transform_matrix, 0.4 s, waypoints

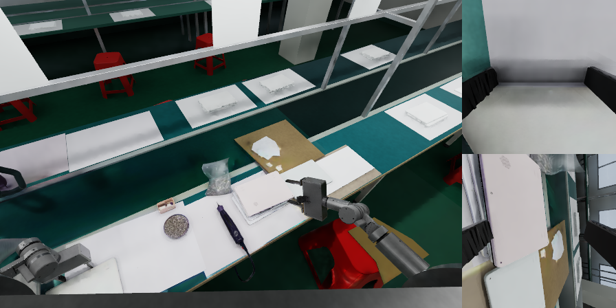R 592 -302 148, 59 62 -51, 56 14 82, 96. L 300 593 16, 0 1 -100, 49 -87 -1, 96. Base. Camera 60 -2 1017, 66 -3 -75, -2 -100 2
right matrix: -0.581 0.557 0.593 0.592 0.771 0.144 0.620 -0.302 0.260 0.818 -0.514 0.148; gripper: 0.096
left matrix: 0.873 0.487 0.002 0.300 0.487 -0.873 0.007 0.593 0.005 -0.005 -1.000 0.016; gripper: 0.096
base: 0.000 0.000 0.000

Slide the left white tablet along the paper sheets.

right matrix: -0.581 0.558 0.593 0.592 0.771 0.144 0.620 -0.302 0.261 0.817 -0.514 0.148
left matrix: 0.860 0.510 0.005 0.279 0.510 -0.860 0.001 0.584 0.005 0.002 -1.000 0.016
